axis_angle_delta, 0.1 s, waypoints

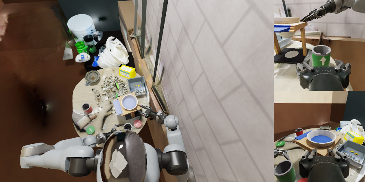R 388 -58 183, 52 76 -39, 83 -56 1, 37. L 242 49 60, 37 -86 -34, -92 -40 1, 91. Camera -13 -34 1281, 45 -1 -89, -2 -100 1

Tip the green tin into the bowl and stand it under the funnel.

right position: -0.2 -0.1 -0.6; rotation: -0.34 0.93 -0.15 1.4; gripper: 3.6
left position: 0.7 -0.9 -0.3; rotation: 0.06 -0.50 0.86 1.0; gripper: 9.2
